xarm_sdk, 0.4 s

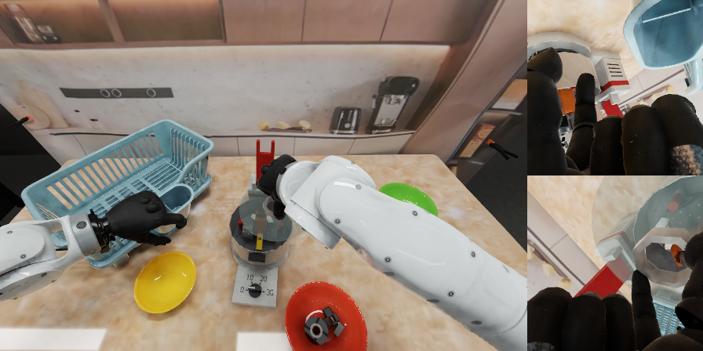R 484 -41 205, 0 1 -100, -96 -27 0, 51, tips -17 -121 191, -14 -178 190, -10 -141 106, 3 -138 95, 18 -131 88. L 431 208 157, -7 -45 -89, 85 -49 18, 25, tips -5 137 181, -3 172 178, -14 141 92, 4 140 85, 17 139 82. Camera 170 -9 615, 70 1 -71, 1 -100 0
right.set_servo_cartesian([484.2, -41.2, 204.9, -180.0, 0.6, -74.4])
right.set_gripper_position(470)
right.move_thumb(-16.8, -120.9, 190.7)
right.move_index(-14.3, -178.1, 189.6)
right.move_middle(-9.5, -140.5, 106.0)
right.move_ring(3.0, -137.5, 94.9)
right.move_little(18.4, -130.7, 87.8)
left.set_servo_cartesian([431.1, 207.8, 156.7, 168.6, 24.5, 55.4])
left.set_gripper_position(224)
left.move_thumb(-4.6, 137.0, 180.8)
left.move_index(-2.5, 172.2, 178.2)
left.move_middle(-14.4, 140.5, 92.0)
left.move_ring(3.7, 140.1, 85.0)
left.move_little(17.2, 139.1, 81.6)

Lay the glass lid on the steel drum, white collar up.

right.set_servo_cartesian([488.9, -18.9, 194.8, -179.9, 1.1, -73.9])
right.set_gripper_position(312)
right.move_index(-14.3, -178.2, 189.6)
right.move_little(18.3, -130.8, 87.6)
left.set_servo_cartesian([431.1, 207.8, 156.6, 168.5, 24.5, 55.4])
left.set_gripper_position(257)
left.move_thumb(-3.8, 137.5, 180.4)
left.move_middle(-14.5, 140.6, 91.9)
